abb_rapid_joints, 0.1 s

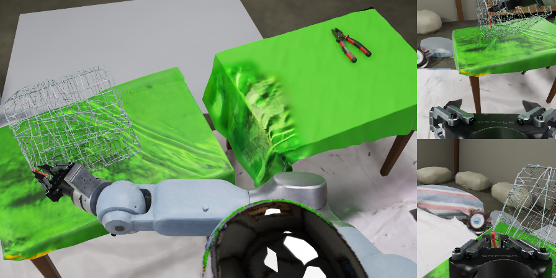R joints -3 86 -47 79 61 -24 36, 635 258 164, 76 53 -37, 61 -79 12, 14. L joints 110 -78 -73 -136 -17 34 39, 301 346 108, 79 -18 -59, -24 -97 -3, 103. Camera -79 106 1136, 55 -21 -81, -36 -93 0
T_ROB_R: MoveAbsJ [-2.8,86.1,-46.7,78.8,61.3,-23.7,35.9], vmax, fine, tool0;
T_ROB_R: g_MoveTo 14.3;
T_ROB_L: MoveAbsJ [110.5,-77.5,-73.1,-135.9,-16.9,34.0,38.9], vmax, fine, tool0;
T_ROB_L: g_MoveTo 103.4;

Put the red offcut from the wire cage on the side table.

T_ROB_R: MoveAbsJ [-2.3,86.4,-47.2,78.0,61.5,-23.4,35.7], vmax, fine, tool0;
T_ROB_R: g_MoveTo 11.4;
